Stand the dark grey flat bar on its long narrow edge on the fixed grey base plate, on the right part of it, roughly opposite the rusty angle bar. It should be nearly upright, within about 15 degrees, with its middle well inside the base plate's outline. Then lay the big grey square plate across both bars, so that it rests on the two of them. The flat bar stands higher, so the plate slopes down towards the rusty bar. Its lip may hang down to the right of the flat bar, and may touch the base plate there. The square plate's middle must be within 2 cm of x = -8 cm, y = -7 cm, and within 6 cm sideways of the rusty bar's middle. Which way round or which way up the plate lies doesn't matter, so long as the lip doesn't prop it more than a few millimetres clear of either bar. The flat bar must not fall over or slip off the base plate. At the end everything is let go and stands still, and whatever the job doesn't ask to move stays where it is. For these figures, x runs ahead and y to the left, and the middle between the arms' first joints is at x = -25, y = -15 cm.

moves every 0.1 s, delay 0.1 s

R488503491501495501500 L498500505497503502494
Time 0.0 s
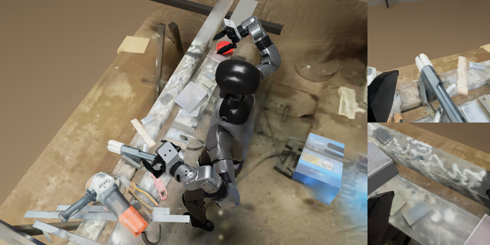C556 R534736514419558490488501599081e590729485 L474718376434528569572497570082e535732342

R476506483501489502500 L496501510494505503494
R467508475501485502500 L494501514492507504500
R466509473501483502500e492498507 L494502515491507505494
R465509471502483502500e492496507 L495502516491507505494
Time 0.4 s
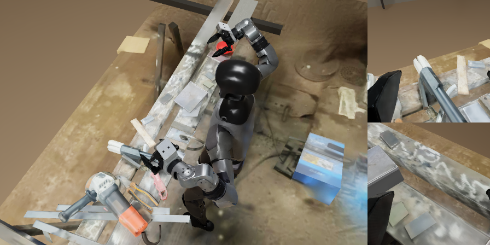C556 R527738510419556483479500598081e589730487 L472718379437529572575502566076e533731342

R465508470503483503500 L494502515491507505500
R466508470503484504493 L495503515491508505494
R467508469503483504493 L494503514492508506494
R468508469503484503500 L495504514492508507500
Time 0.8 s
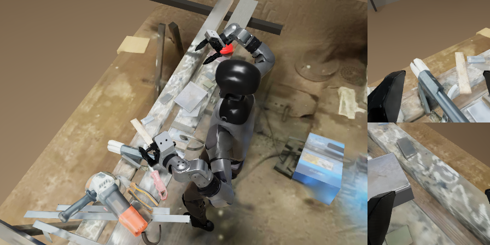C556 R515741501421554470461495592077e585730489 L471719384442533574581512558068e530730341

R478506478502489502500 L496502510495506505500
R480506477503489502500 L497503509495506505495
R477506474505488503500 L497503510495506505495
R472506467506486504500 L496504513493507507500
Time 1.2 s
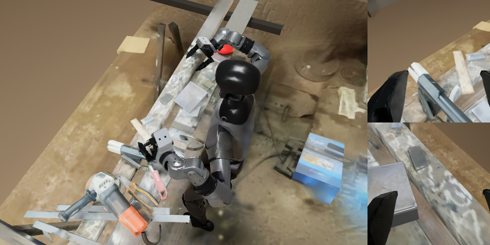C556 R506743493425553461449490585075e581729492 L470721388446534577584519551063e528730342

R481506475504490503500 L497503510494506505500
R483506473504491503494 L497504510495506506495
R481505469506490503494 L497504510495507507495
R477505462508487503500 L497505512495508508500
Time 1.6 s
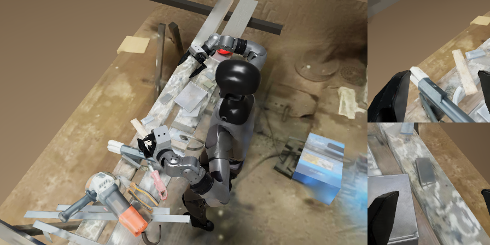C556 R498745484428553456440482578071e576727494 L469722391450535579586526543059e526729342

R485506473505491501500 L498504508495506506500
R490509472506493500500 L499504508495506506495
R490509468508492500500 L499504509495507508495
R489508460511490500500 L499505511495508509500
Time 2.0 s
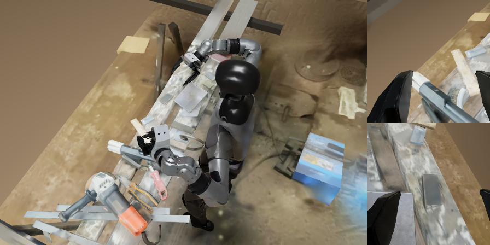C556 R492746473431555453432472568070e569723497 L468724394453536581587534536054e525730342

R492512460512491498493 L499507511495509510500
R497517460514492495493 L499508511494510510500
R500516468514493495500 L499506510495509509500
R503515469516493494500 L500506509495509510493
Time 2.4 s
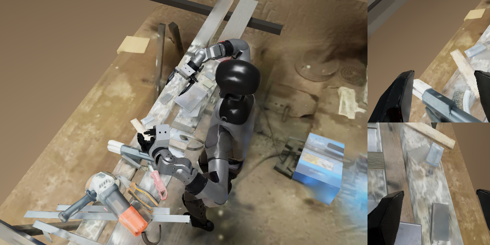C556 R488747458436560452424462553064e556724499 L467726397458535584586544525053e524731342

R505514468517492494500 L500507509495510511493
R505510476513494495500 L500505507495508509500
R508512481514493493495 L500506507495509510500
R507509480516491494495 L501506508495510511500
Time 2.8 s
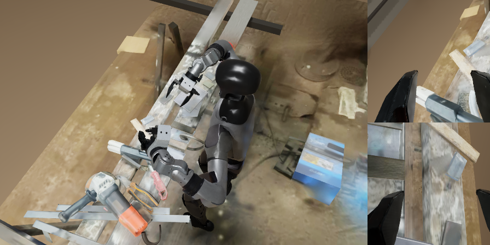C556 R489750446444571457417458538062e540723497 L467729400463535586584553515047e523732342

R508506473517486494495 L501508508495512513494
R509509480518487492500e468471478 L502509508494513513494
R508507484516486492500e479469481 L503509507494513514500
R509508484515484492500 L503508507494513514500
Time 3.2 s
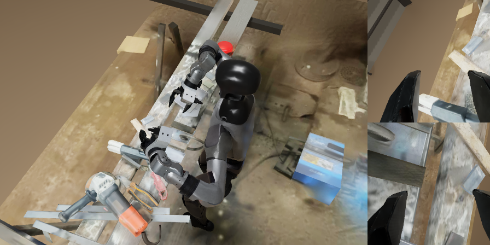C556 R492752437457582463410459514057e527717491 L467732402469535589577564502041e521733343

R508508485512482492500 L504508506494513514500
R505505488512482495500 L504508505494514513500
R503503490511481496500 L505508504494514513500
R503503490511480496500 L505507504495514513500
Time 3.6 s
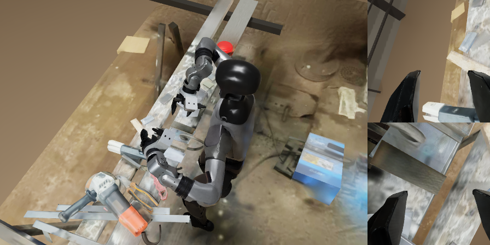C556 R496755433473591469406468488057e522710485 L468735403477536590565574487041e518734343

R502503492510479496500 L505507504495513513500
R502503493510479497500 L505507504495513513500
R502503495509478497500 L506507503495514513500
R502503496509478497500 L506507502495514514500
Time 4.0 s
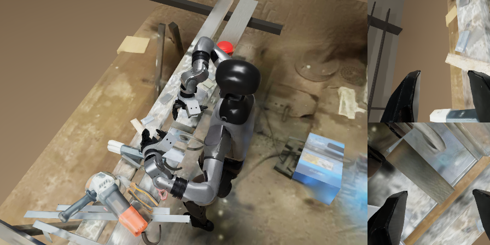C556 R499757430487596474410477462057e520707481 L469737404485538592551582475041e515734344

R501503497509477498500 L506507502495514513500
R500503497509477498500 L506507502494513513500
R500502498508477498500 L506507502494513513500
R499502499508477498500 L507507501495513513500
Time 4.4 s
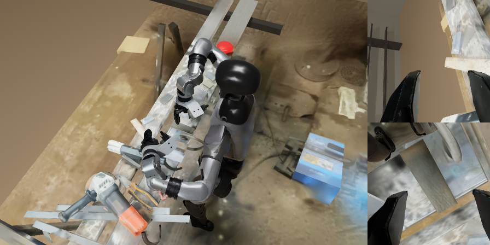C556 R501759429499598480423487438057e518706479 L471740404493541591534587464041e511734346

R499501500508478499500 L506506501495513513500
R499501500507480500500 L506506500495512512500
R499500501505485500500 L505504500496510509500
R499500500505484500500 L505504500496509509500
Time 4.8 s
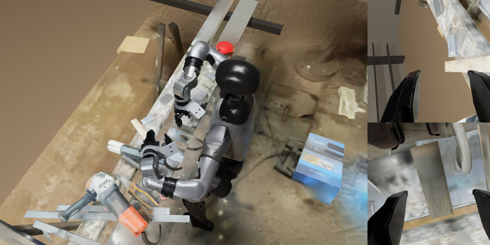C556 R502760428507599488440494420057e516707476 L472742404500544590517588457041e508734347

R499501500506483500500 L505504501496510510500
R499501500505485500500 L504502501497509509500
R497500501503492501500 L503502500498506505500
R497498501502497501500e501493496 L502500500499503502500
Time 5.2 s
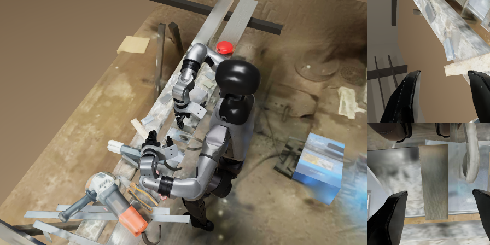C556 R502761428510599494455499411057e514708474 L474744404504547588505588452041e505735349

R498498500e501492497 L501497501
R499498500 L501495502
R499498499 L501494502
R498497499 L501494502
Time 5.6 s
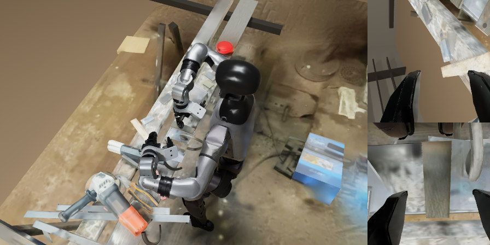C556 R502762429510599496456501410057e514707473 L474745404505548587504587451041e505735349

R498497499 L501494501
R498497499 L501494501
R498497499 L501494501
R499497499 L501494502
R499498499 L501494502
R499498499 L500494501
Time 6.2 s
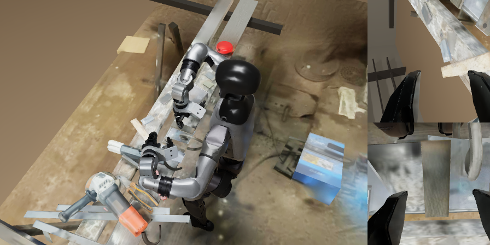C556 R502761429509599496456501410057e514707473 L474745404505548587504587451041e505735349

R499498499 L500494501
R491507504502498504491 L500494501
R483517509503497507491 L501494502
R481527511503497508491 L501495502
R484532510503498507495 L501494502
R491524505502499504500 L501494501
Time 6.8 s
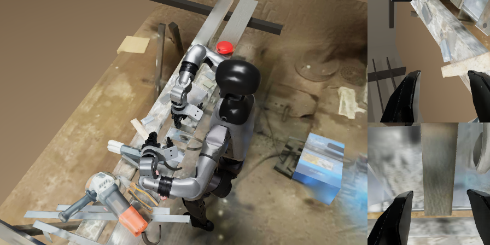C556 R498768431505600498458500409046e513709473 L474745404505548587504587451041e505735349

R494515503501500503500 L501494501
R496506501 L501494501
R498502501 L500494502
R499501500501499501460 L500494502
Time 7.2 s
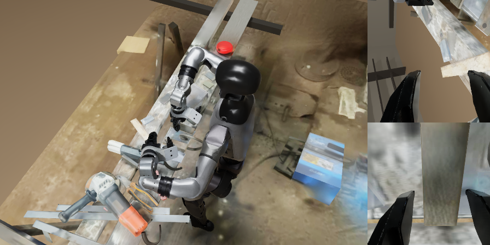C556 R497773432502600499459500409045e512712473 L474745404505548587504587451041e505735349

R499501500501499501460 L500495501
R500501501501499500470 L501495501
R500501501501500500469 L501495501
R500501501501500500469 L501495502
R499487502496500502490 L501495502
R499472503492499504490 L501495501
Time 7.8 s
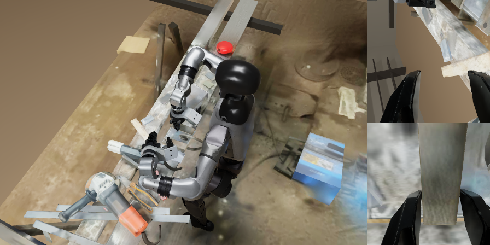C556 R496772432501600498458499409032e513712474 L474745404505548587504587451041e505735349

R499471501485499507490 L501495501
R500478498481497509490 L501495501
R499487499479498510490 L511498510497505503500
R498489499479497511490 L521501519494509504500
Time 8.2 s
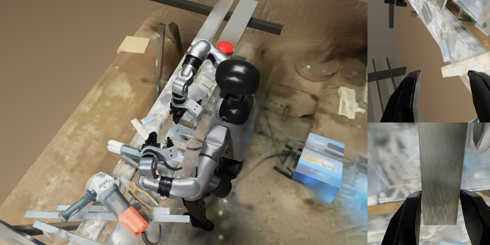C556 R495765434494598481457481412032e519710482 L474745404506548587504587451041e505735349

R498490498480497511490 L528504525492512505500
R498490499480497511490 L529506526491513506500
R498490499479497511490 L529506526491513506500
R498490500479497512490e526518518 L530508526490514505500
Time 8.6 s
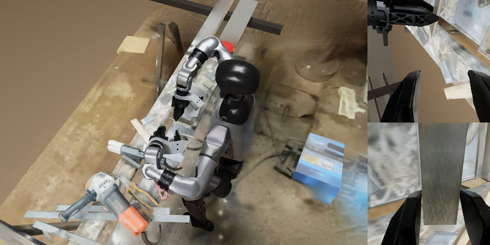C556 R494763435484589458460455420032e528714491 L483747412515556582493583445041e504734349

R498490499481497511490e523517514 L528508523491512504500
R497489499483498511490 L525509520491511503500
R497488498486498510490 L520508516493508502500
R497492500492499507490 L513505510495505501500
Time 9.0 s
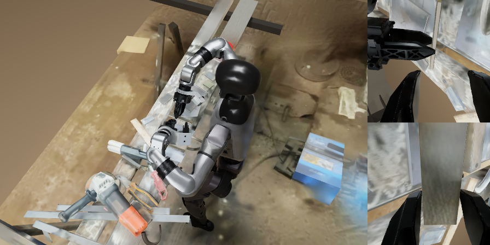C556 R494761435475576440467435432032e536720496 L491749420523564573481577439041e501732351

R498494498496498504490 L511505507496504500495
R499496498 L510503507497504501495
R499497499 L510502507497504502500
R500497498 L509503506497504501500
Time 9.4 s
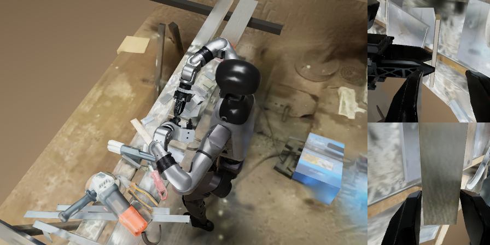C556 R493760436473572436470431435032e538720497 L495750423526567569477574437037e499732353

R500497499 L507502505498503501500
R499497499 L506502505498503501500
R499497499 L505502504498502502500
R499497499 L506501505498503502500
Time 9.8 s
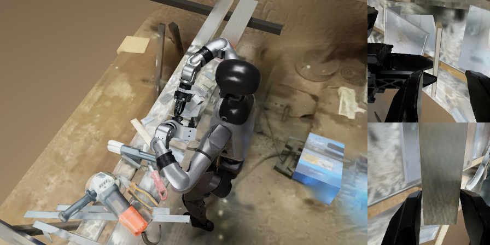C556 R494760436473572436470430435032e538720497 L497751424528569567475572435037e497732354

R499497498 L506501504498503502500
R499497498 L504500503
R500497498 L502500501
R500497498
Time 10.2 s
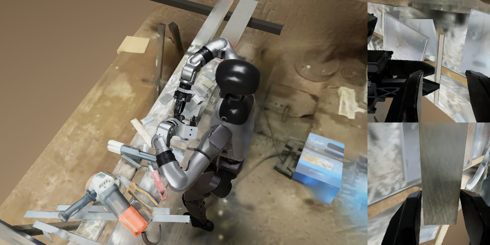C556 R493760436473572436470430435032e538720497 L499752426529571564473571435037e495733356

R500497498 L501498500
R499497499 L501498501
R499497499 L501498501
R500497498 L500498501
R500497498 L500498500
R500497498 L500498500
R499497499 L500498500
R499497499 L500498500
R500497498 L501498500
R500497498 L501498501
R500497498 L501505507
R499497499 L501510512500501501500
R499497499 L501512513
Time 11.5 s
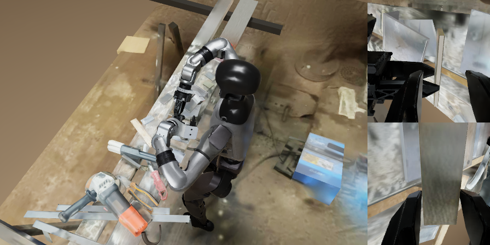C556 R493760436473572436470430435032e538720497 L499753427530570564473571435037e495734356

R500498499 L501512510498501501495
R500498499 L502510508498501502495
R500498499 L502508508
R500498499 L502505506
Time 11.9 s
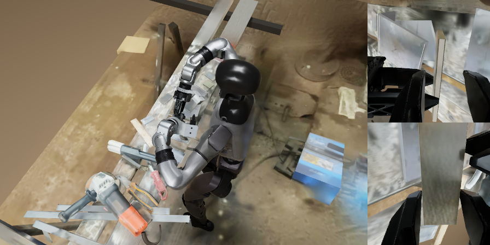C556 R493760435473572436470430435032e538720497 L500758430531571563474570434033e492739360

R500498499 L502504505
R500498499 L502503505
R499498499 L502502506
R500498499 L501501504
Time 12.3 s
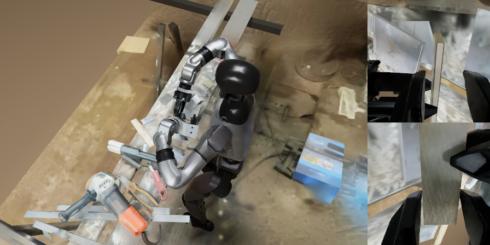C556 R493760435473572436470430435032e538720497 L500760432531572563474570433033e492741361

R500498499 L502500504
R500498499 L502500503
R499498499 L502499503501501502468
R499498499 L501498502501501502468
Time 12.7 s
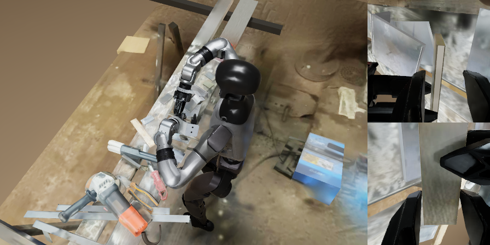C556 R493760435473572436470430435032e538720497 L501761433531572563474570433026e491742362

R500498499 L501498501501501502482
R500498499 L499501498499500502494
R500498499 L499501498499500502494
R499498499 L499501498499500502494
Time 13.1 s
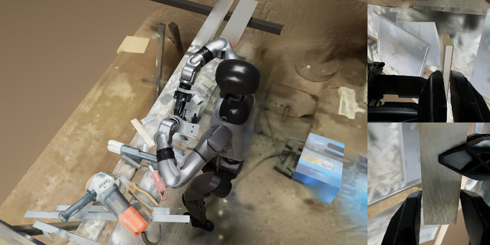C556 R494760435473572436470430435032e538720497 L501760434532570564474572435006e491742362

R499497500 L499501498
R499497500
R499497499
R499497500 L499501499
R499497500 L499501499
R499497499 L499501499
R499497500 L499501499
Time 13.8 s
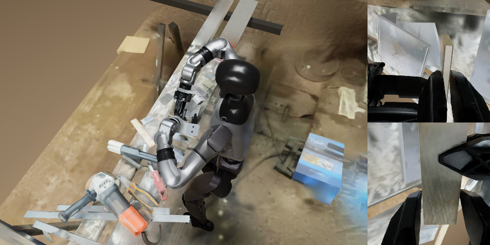C556 R494760435473572435470430435032e538720497 L501760434531570565474572435006e491742362

R499497500 L498501499
R499497499 L498500499
R499497500 L498500499
R499497500 L499501499
R499497499 L498501499
R499497500 L498501499
R499497500500501501519 L499501499
R499497499499501501519 L499500499
R499497500499501501516
L501496501
L501496501
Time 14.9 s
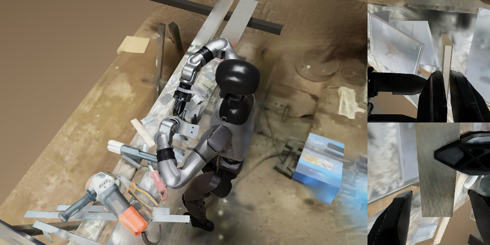C556 R493760435472571435470430436049e538720497 L501761433530572562473569433006e491742362

L501496501
L501496502
R504491507 L501495502
R508482515 L501495502
R506483516494503496500 L501495502
R502489510488505491500 L501495502
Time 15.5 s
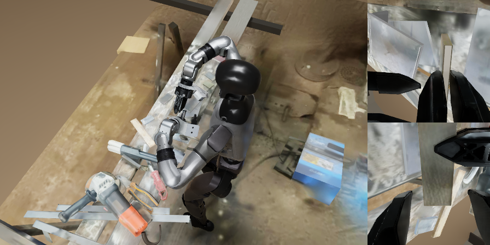C556 R495756439471571435469429436049e541719497 L501762433530572562473569433006e491742362

R499494507483508488500 L501495502
R498495508482510487500 L501495502
R498496508482511487500 L502496500498501502495
R497496508482511487500 L502496499495501504495
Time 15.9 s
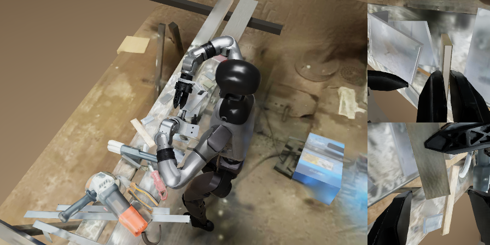C556 R495754442473562426455424453049e544719498 L500761433529573562473569432006e491742362

R497495508482511487500 L504497497492501504495
R498495508482511488500 L505499496491501504495
R498494508482511488496 L505499495491501504495
R498494508481511488500e508511502 L505499495491501504495
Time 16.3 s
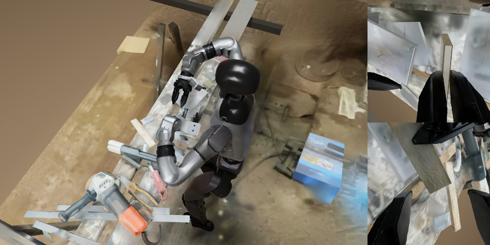C556 R494752444471549418439425476048e547722499 L501761432525580555469560427006e489739364

R498494507481511488500e508511501 L504499495491500503495
R498492507481510489500 L504499495491500503495e494482504
R498490507482510490500 L504500496491500503495e494481505
R499492508482510489500 L505501495490500504495
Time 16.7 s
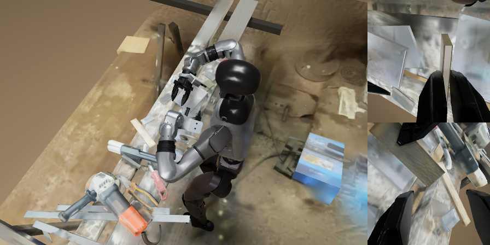C556 R493750446466535413427432501046e549725499 L501761430520587545465550420006e487736366

R500494508482510488500 L506502495490501503495
R500493506481510488500 L505501495490501503495
R501493506480510489494 L503501495491500503495e495484508
R503492505480510489494 L503501495491500504495e495481508
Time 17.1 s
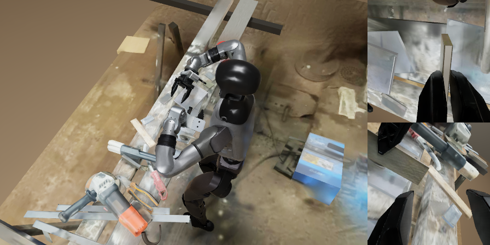C556 R493748449458521412420445525045e552725499 L502761428516592535463538415006e485731369

R504492505480509489495 L503502495490499504495
R504492504480509489500 L505504496490500502495
R505492503479508490500 L503503495490500503495
R506491503479508490500 L501503495490500504495e496484512
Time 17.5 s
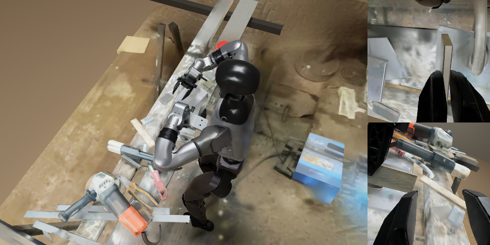C556 R494746451450506414418464545039e556726499 L503762426511597524461526412006e483726372

R508491503479508491500 L501503496490500505495e497481513
R509491502478507491500 L500505496490499504495
R511492501478506491495 L501508496489499503495
R511492501478506491495 L500507496490500504495
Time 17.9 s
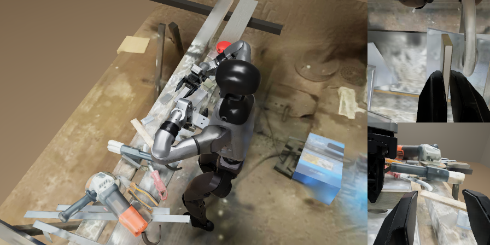C556 R496743452441491419421486559038e560726499 L504763424506599512459513410006e481721377

R513492500478505491495 L498507497491500505495e498486515
R515492499477504491500 L496507498491499506495e499483515
R517493499477504491500e515504497 L497505499494499504495
R518494499477504490500e516504497 L499504500496499501495
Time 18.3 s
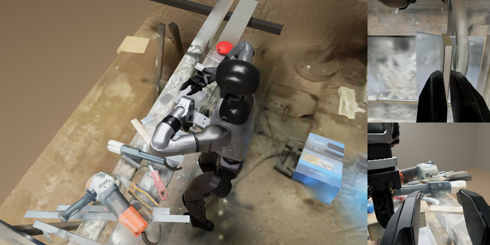C556 R500740453434478428425511566033e563727498 L503765423501600501459501409006e481718382

R519492497478502491495 L498501501
R520491497479502492495 L498499502e504486500
R522497498479502490495 L498498502e505482499
R523501498479503488500
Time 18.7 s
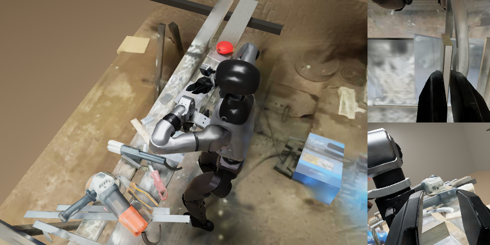C556 R506739453428469439431536563028e568728497 L503766423500600499460499409006e481716383

R523504499480504487500
R523506500481504486500
R522509502482506485500 L499499501e504488499
R521511503483507484500 Le505487499
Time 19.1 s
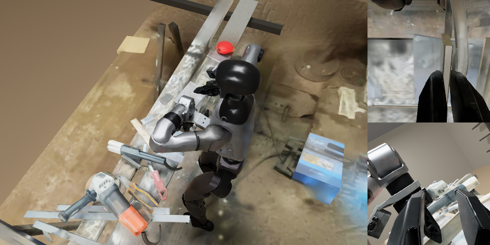C556 R513741454419468451442560556026e572728496 L503766423500600498460499409006e481713383

R520514505484509483500
R518515506485509483500 L501502499
R516517507486511482500
R515518507486512482500
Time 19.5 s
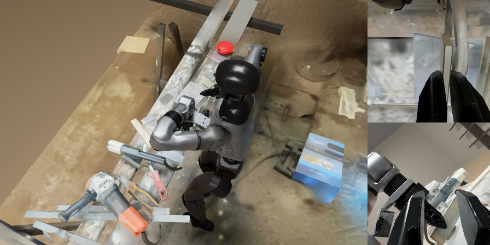C556 R519746456409477465461577550026e576728494 L503766423500600498460498408006e482710383

R515519508487513483500 Le504491500
R514520509487514483500 Le504490500
R514521509488515483500e515502491
R513521509488516483500e516502490
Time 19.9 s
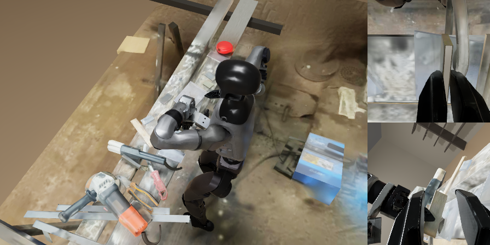C556 R523753460402492482484589543026e580729492 L503766423499600499460499409006e483708383

R511518509489515485500
R508515507490512489500
R508513506491511490500
R507509503493507492500
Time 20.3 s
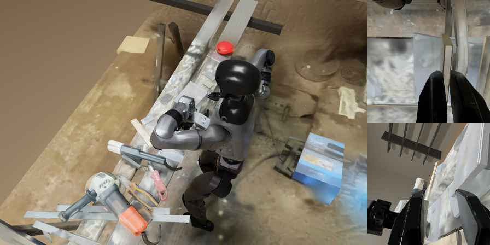C556 R526759463400505499504594535026e584730490 L503766423500600498460498408006e483708383

R507508501494506493500 Le503493500
R507508501495506493500 Le503493500
R507508501494506494500
R507507500495505494500
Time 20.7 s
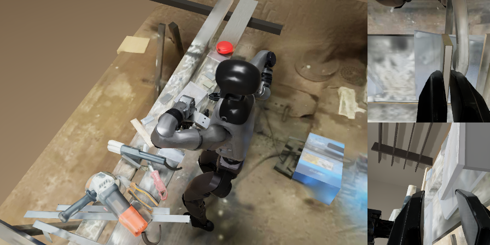C556 R527762465401511506512594530026e585732489 L503766423499600499460499408006e484706383

R507507500494505494500e510498493
R507507499494506494500e511498492
R505505499495505496500
R502502498496503498500
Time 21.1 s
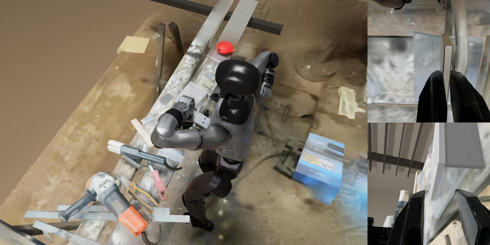C556 R529765466402517512520595526026e587731487 L503766423500600499460499408006e484706383

R503500497497501498500
R504500496497501498500
R504500496497500499500
R504499496497500499500
